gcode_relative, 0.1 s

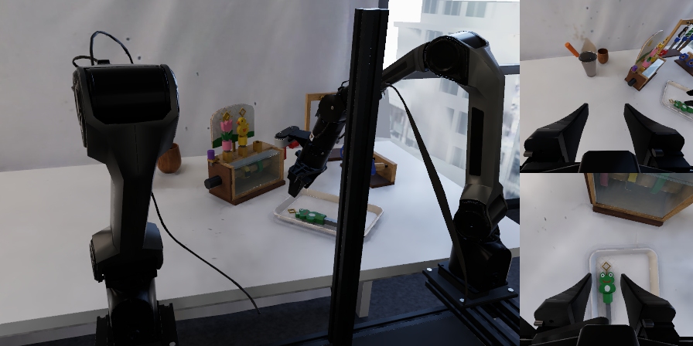R 319 -69 88, 30 23 -92, 67 -74 3, 47. L 298 285 238, 75 -16 -65, -20 -98 1, 60. Camera -578 232 528, 90 -20 -40, -22 -98 0

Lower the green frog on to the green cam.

T1 G91 G1 X-7.7 Y-8.3 Z-2.9 A-3.1 B4.1 C0.4 S48.4
T2 G91 G1 X0.0 Y0.0 Z0.0 A0.0 B0.0 C0.0 S60.3
